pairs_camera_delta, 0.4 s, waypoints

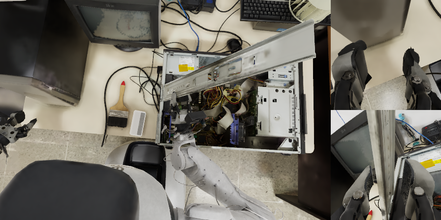R 51 -62 755, -11 -99 -1, 86 -10 50, 37. L -566 33 819, 36 -64 68, 90 44 -7, 45. Camera 1025, 1 -13 -99

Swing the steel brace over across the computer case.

R: position x=+19 y=+3 z=+15 rotation rx=-4.1 ry=-10.4 rz=+4.2 grip=-1 | L: position x=-1 y=+0 z=+0 grip=-1
